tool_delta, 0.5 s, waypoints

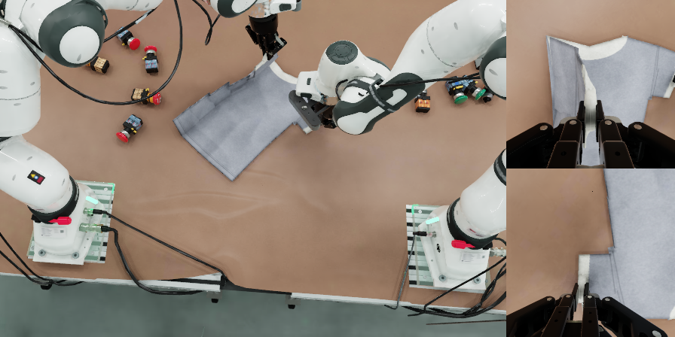R 212 1197 598, 0 100 0, -55 0 83, 11. L 54 1077 751, 12 99 -12, 73 -17 -66, 12. Camera 1217, 1 94 35, 100 -1 0

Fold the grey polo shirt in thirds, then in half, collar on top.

R501500500500499499489 L511470566484501499488
